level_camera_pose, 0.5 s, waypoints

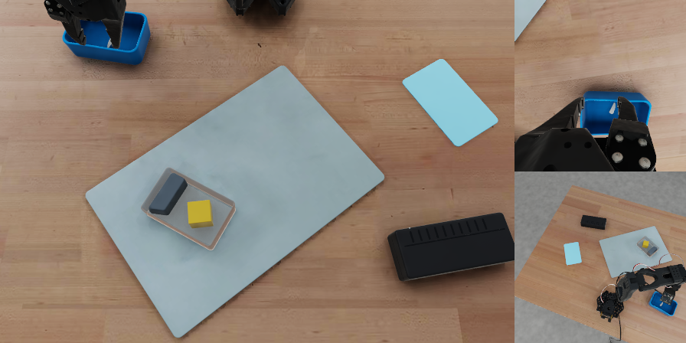R -177 386 298, -2 100 -2, -99 -2 12, 31. Camera 464, 0 94 34, 100 0 0
R456597324498600498401498512031

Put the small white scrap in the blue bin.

R457597323498600498400498510031
